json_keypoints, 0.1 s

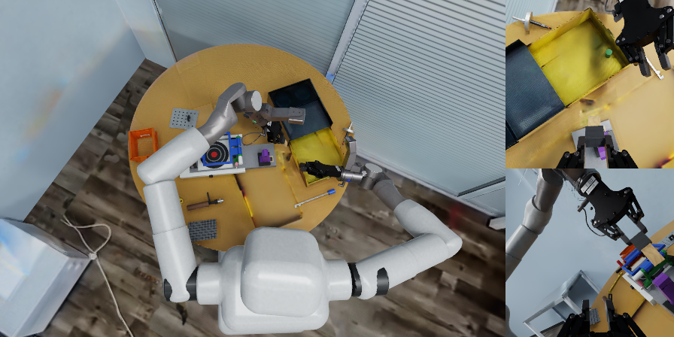R 376 -140 199, 11 98 16, 73 3 -68, 20. L 485 -60 223, -10 -47 -88, -98 22 0, 23. Camera 38 52 1227, 31 -1 -95, -2 -100 0
{"right": {"points": [363.1, -258.2, 179.8, 361.4, -141.0, 212.3, 390.3, -139.8, 185.3]}, "left": {"points": [496.6, -3.7, 328.3, 463.6, -55.3, 222.9, 505.5, -64.6, 223.0]}}

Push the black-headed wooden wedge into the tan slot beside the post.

{"right": {"points": [363.4, -258.0, 179.9, 361.6, -140.8, 212.4, 390.5, -139.6, 185.5]}, "left": {"points": [490.8, -14.3, 309.0, 471.8, -53.8, 196.9, 491.5, -56.7, 196.3]}}
